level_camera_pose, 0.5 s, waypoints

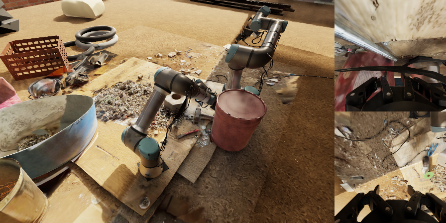R 614 611 1533, -25 88 40, -83 1 -56, 88. L 447 969 1055, 66 46 -60, 67 0 74, 47. Camera 1042, 0 68 73, 100 0 0
R654653633475588540417501444088 L612742514566546440567500574047

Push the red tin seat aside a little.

L614745505566545441567500575038
